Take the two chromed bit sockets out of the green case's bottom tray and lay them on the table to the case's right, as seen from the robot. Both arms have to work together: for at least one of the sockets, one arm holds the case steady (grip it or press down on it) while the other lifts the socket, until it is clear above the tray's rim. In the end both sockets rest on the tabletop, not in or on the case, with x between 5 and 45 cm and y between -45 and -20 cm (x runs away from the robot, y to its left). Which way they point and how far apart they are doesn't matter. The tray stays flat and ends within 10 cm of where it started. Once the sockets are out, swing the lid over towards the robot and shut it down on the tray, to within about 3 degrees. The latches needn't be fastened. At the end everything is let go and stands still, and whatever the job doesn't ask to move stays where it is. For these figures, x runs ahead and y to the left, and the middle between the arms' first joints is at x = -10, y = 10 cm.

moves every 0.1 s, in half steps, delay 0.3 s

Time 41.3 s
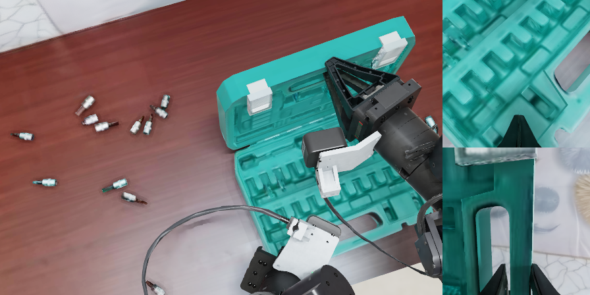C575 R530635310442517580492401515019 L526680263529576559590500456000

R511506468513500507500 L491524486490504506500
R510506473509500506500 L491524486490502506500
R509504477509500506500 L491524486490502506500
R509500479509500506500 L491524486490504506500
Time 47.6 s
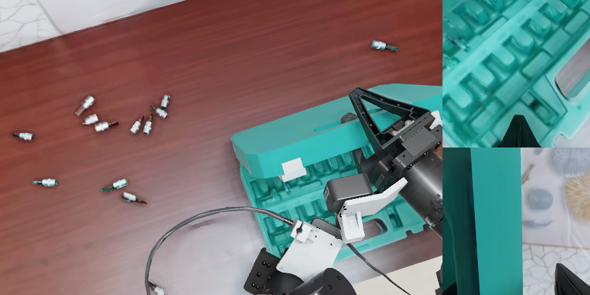C575 R534633299441517579495402517055 L527680262531575559589499455000

R512500519517510496500 L500476500490500508500
R517496518516512493500 L480460498498512502500
R520498519516516493500 L462448498508522492500
R526506520512518490500 L445434500520530482500
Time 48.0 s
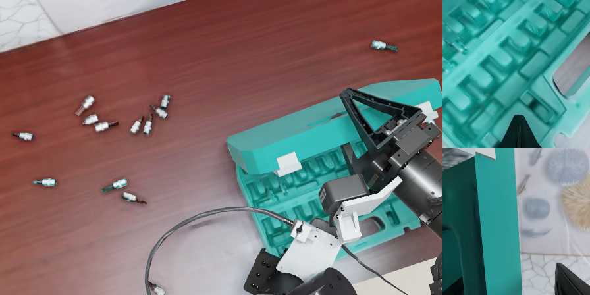C575 R531633299436513576498401516055 L527680261529577557589500454000

R530508523512522490500 L449418509528534473500
R532508523510522490500 L473402531536538467500
R528510522506520491500 L495384552541542460500
R526512522502520492500 L512376574546544457500
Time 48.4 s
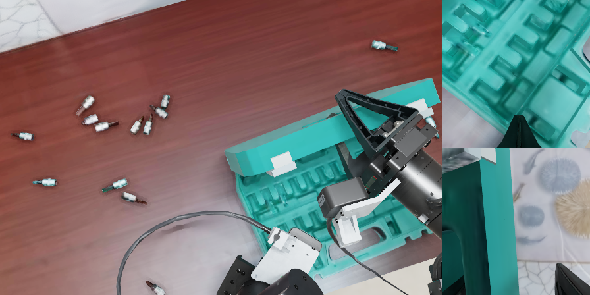C575 R530632298434510574499401512055 L514680256533580550584500446000

R524514520499518494500 L521378584548546457500
R521512515499516496500 L531384584547546461500
R518512512497512497500 L536390579547544463500
R512514509494510499500 L541392574546540467500
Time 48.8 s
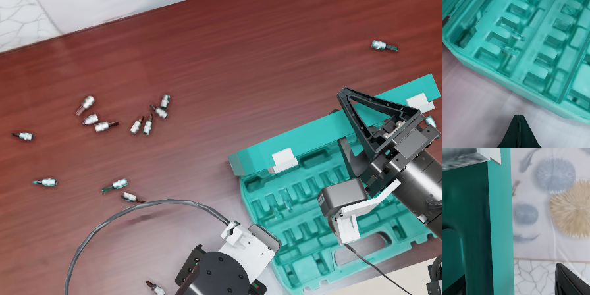C575 R531631299436508576497400507055 L508674262550572549575493434000

R509516506494506499500 L541390566547530471500
R504514501494502501500 L537388565547524471500
R500514498494500501500 L530394562544520475500
R497514497494498501500 L522398566542516476500
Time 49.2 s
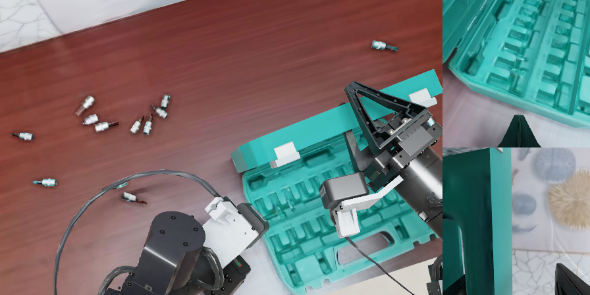C575 R533631301440507580496400506055 L508672267564564543563489423000

R495514497494498501500 L521400564542514478500
R495514495494496501500 L521402562542512478500
R495512495494496501500 L517404561541512480500
R495512495494496501500 L515406561541512480500
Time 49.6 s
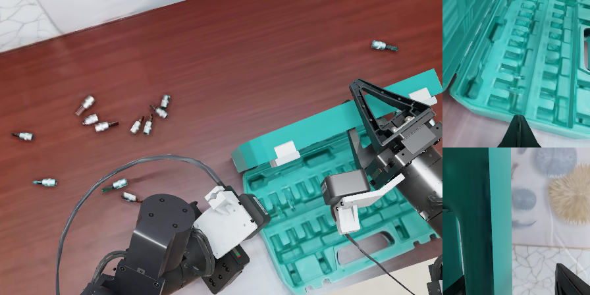C575 R534631301442507581496400506055 L510669270570559540557489419000

R495510497494496501500 L514406558541510480500
R495508497 L515410552538506484500
R495506497 L515412546538504486500
R497502497 L513414546536502485500
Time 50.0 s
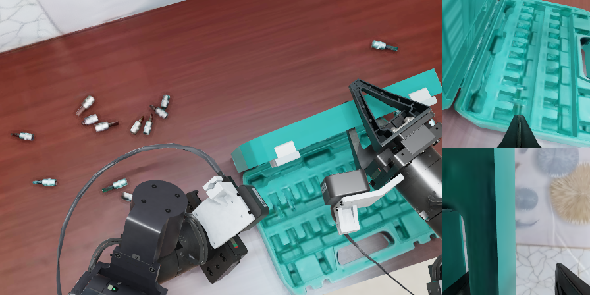C575 R534632301442508581496400507055 L510667273574555538552489415000

L513416546536502487500
L511416545536502487500
L510424541533500489500
L506442530524500491500
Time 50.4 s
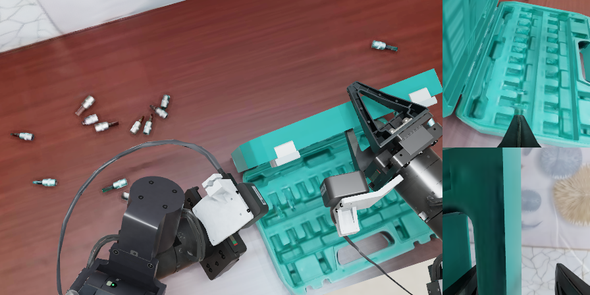C575 R533632301441509580496400508055 L511666274576553538551489414000

L503462515518500494500
L502476509511500496500
L499488504
hold
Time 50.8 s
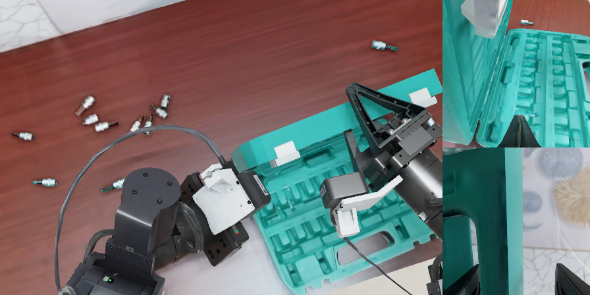C575 R533633301440509580496400509055 L512658279578544544550498413000

hold
L498504498
L500504498
L500504498
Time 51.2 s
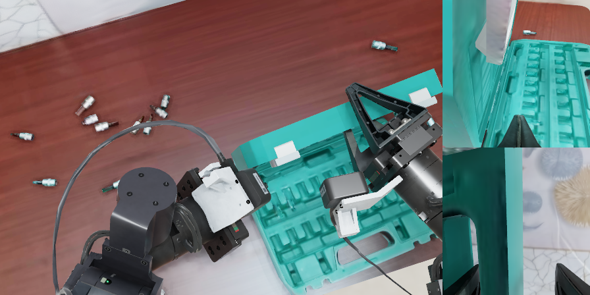C575 R533633301440509580496400509055 L512656279579542545550500413000

L500504498
L500504498
L500504498
L500504498
L500504498
L496486501498494502500
L491468504498488502500
R505498489497500497500 L492470507498488502500
R509496477493498496500 L494478509498490500500
R514500466487498493500 L497500505496492501500
R513504458483496492500 L498512502493494503500
R513516450474496488500 L498510500493496503500
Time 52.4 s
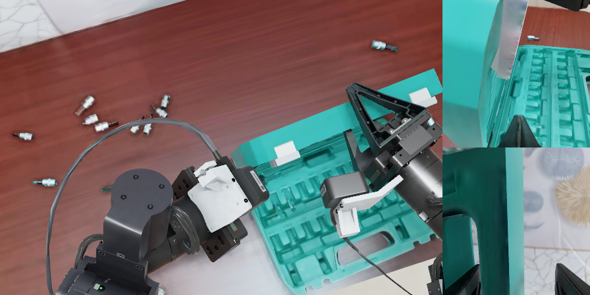C575 R534632300441511580496401511055 L511651280577541549553502415000

R512506443472498488500 L498510498493498503500
R512490443468502485500 L500506500
R513472448465504482500
R516448463469506481500 L501498504
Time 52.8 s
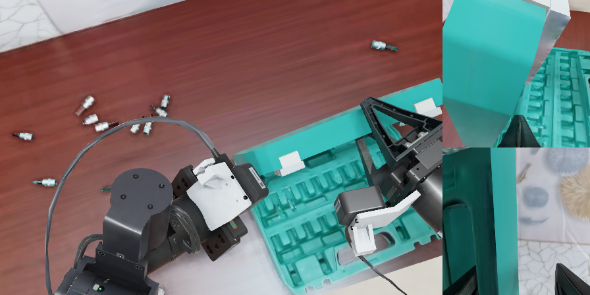C575 R538632294443521580493402520055 L511652280576543549554500416000

R523456478465510480500 L501496504
R525492489463512482500 L502496502
R525508499465512484500
R524510503472510486500
